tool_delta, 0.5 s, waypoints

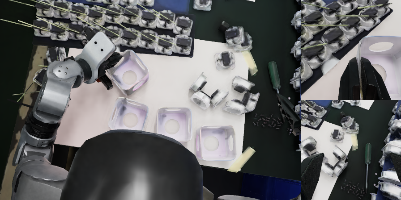R 292 516 111, -20 58 79, 97 0 25, 82. L -76 629 226, 59 64 50, 65 0 -76, 2. Camera 703, 0 98 18, 100 0 0

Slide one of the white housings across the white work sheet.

R499491502502500498460 L500500502500499499524
